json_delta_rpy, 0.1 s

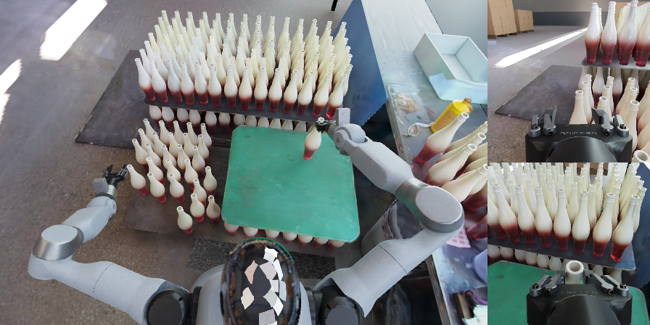R 741 -324 582, 80 8 -60, 10 -99 0, 27. L 654 609 374, 93 12 -34, 13 -99 0, 61. Camera -83 37 1473, 56 -2 -83, -1 -100 2

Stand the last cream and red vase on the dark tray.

{"right": {"position": {"x": -5.2, "y": 9.8, "z": -0.5}, "rotation": {"roll": 0.0, "pitch": 0.2, "yaw": 0.9}, "grip": 0.00}}
